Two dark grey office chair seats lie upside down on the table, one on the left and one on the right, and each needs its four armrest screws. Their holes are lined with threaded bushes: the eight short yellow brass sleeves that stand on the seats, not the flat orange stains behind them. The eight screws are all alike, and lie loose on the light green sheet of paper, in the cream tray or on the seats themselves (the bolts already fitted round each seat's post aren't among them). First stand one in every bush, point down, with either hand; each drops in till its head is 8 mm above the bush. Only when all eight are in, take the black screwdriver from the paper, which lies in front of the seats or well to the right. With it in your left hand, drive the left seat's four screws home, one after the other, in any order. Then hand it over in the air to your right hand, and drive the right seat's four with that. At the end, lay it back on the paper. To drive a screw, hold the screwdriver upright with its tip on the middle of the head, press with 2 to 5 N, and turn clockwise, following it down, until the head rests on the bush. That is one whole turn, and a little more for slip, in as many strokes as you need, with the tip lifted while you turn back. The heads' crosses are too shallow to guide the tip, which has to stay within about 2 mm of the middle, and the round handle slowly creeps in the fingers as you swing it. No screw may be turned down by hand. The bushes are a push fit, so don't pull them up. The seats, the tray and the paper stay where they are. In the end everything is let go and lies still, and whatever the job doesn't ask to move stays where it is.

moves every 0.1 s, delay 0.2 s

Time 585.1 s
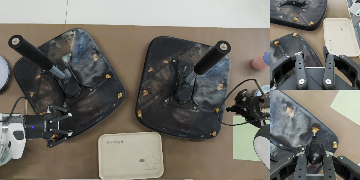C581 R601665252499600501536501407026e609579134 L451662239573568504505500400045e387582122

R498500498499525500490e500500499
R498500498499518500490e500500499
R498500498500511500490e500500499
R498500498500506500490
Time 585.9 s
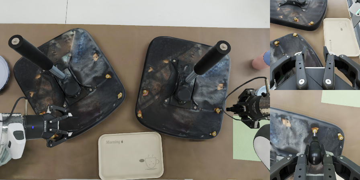C581 R601665252500600501502501400026e609579134 L451662239573568504505500400045e387582122

R498500498
R498500498
R498500498
R498500498500503500490e500500499
R498500498500508500490e500500499
R498500498500514500490e500500499
R498500498500521500490e500500499
R498500498500527500490e500500499
R497500498500532500490e500500499
R497500498500535500490e500500498
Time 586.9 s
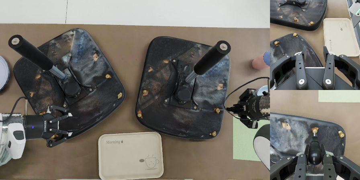C581 R601666252500600500488500401026e609579134 L451662239573568504505500400045e387582122

R497500498500536500490e500500498
R497500498500536500490e500500498
R497499498500534500490e500500498
R496500498500530500490e500500498
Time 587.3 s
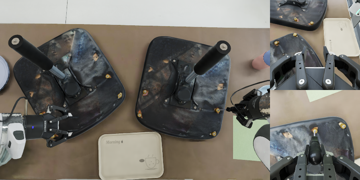C581 R601666252500600500455500411026e609579134 L451662239573568504505500400045e387582122

R496500497500525500490e500500498
R496500497500517500490e500500498
R496500497500510500490e500500498
R496499497500506500490
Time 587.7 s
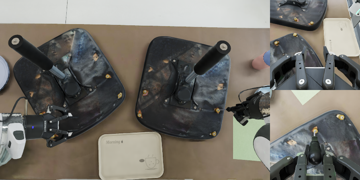C581 R601666252500600500431500427026e609579134 L451662239573568504505500400045e387582122

R496498497500503500490
R496497498
R496497498
R496497498
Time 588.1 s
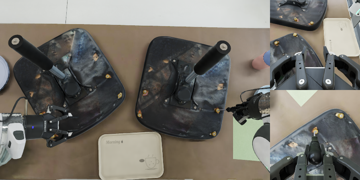C581 R601666252500600500427500431026e609579134 L451662239573568504505500400045e387582122

R496497498
R497497498
R497497498
R498498498
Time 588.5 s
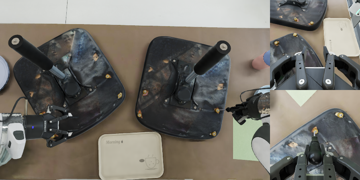C581 R601666252501600500427501432026e609579134 L451662239573568504505500400045e387582122

R499498499
R499498499
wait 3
R500493500
R500487500
R500487500
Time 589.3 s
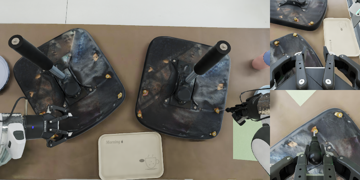C581 R600666252501600501427501432026e610579133 L451662239573568504505500400045e387582122

R501489501
R502492504
R503495505
R503497506499484500490
